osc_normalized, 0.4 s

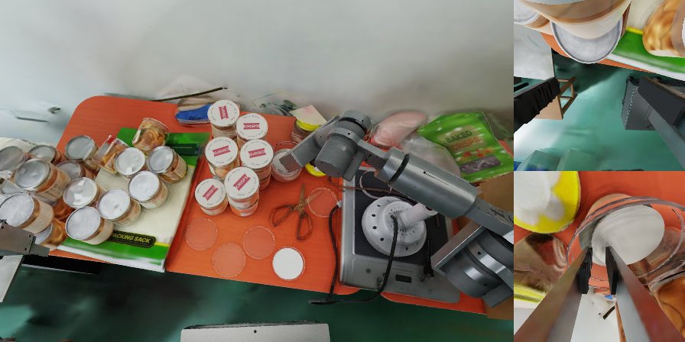R 668 -129 70, 29 24 -93, -63 78 1, 16. L 405 537 119, -2 0 -100, 1 -100 0, 96. Camera 289 2 781, 42 -3 -91, -4 -100 1

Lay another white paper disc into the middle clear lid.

[0.000, 0.000, 0.000, 0.000, 0.000, 0.000, 0.82, 0.000, 0.000, 0.000, 0.000, 0.000, 0.000, -1.00]
